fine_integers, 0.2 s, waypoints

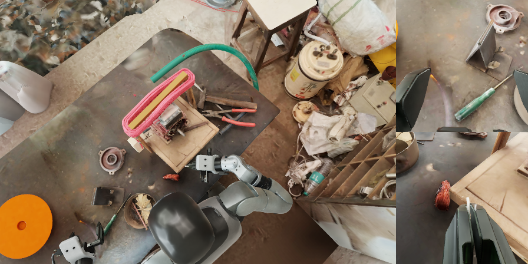R 174 -103 83, 57 67 -47, 76 -65 0, 2. L 223 288 141, 76 -28 -59, -32 -95 3, 82. Camera 66 -58 1008, 20 -15 -97, -64 -77 -1
17387,-10282,8297,-21655,-9919,-12909,163,22326,28777,14102,26164,-4090,13283,8180

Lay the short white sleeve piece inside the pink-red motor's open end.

18277,-11873,8687,-21822,-9729,-13108,0,22327,28783,14110,26168,-4094,13288,8180
